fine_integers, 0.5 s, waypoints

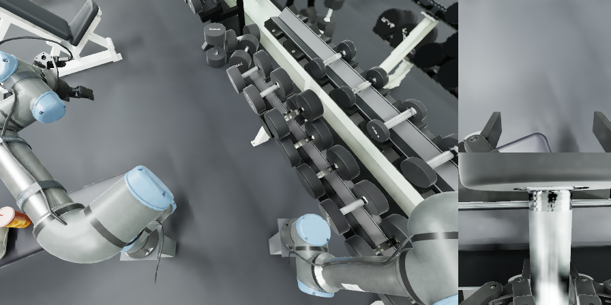R -157 -1038 816, 11 -25 -96, -91 -42 0, 33. L 469 518 920, 46 -1 -89, 3 -100 2, 87. Camera -123 -35 1574, 47 -1 -88, -2 -100 0
-15667,-103774,81639,24993,-16001,3502,3328,46933,51841,92022,30395,561,7316,8731

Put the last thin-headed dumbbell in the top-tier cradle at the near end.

-15556,-104228,82277,24835,-15776,3786,0,46931,51844,92009,30396,558,7322,8752
